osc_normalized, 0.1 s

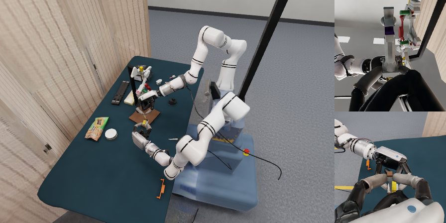R 401 215 299, -3 85 -52, 100 -2 -9, 8, tips 14 97 111, 5 111 147, -8 77 94, -25 82 78, -43 76 77. L 400 224 223, 1 -93 36, 100 -2 -8, 24, tips 18 95 116, 44 117 141, 34 76 79, 51 74 70, 61 81 51. Camera 133 785 1053, 15 -63 -76, -97 -24 0

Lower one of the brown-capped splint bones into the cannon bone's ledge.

[-0.001, -0.005, -0.017, -0.001, 0.004, -0.005, 1.00, 0.000, 0.000, 0.000, 0.000, 0.000, 0.000, 0.000, 0.000, 0.000, 0.000, 0.000, 0.000, 0.000, 0.000, 0.000, 0.000, 0.000, 0.000, 0.000, 0.000, 0.000, 1.00, 0.000, 0.000, 0.000, 0.000, 0.000, 0.000, 0.000, 0.000, 0.000, 0.000, 0.000, 0.000, 0.000, 0.000, 0.000]
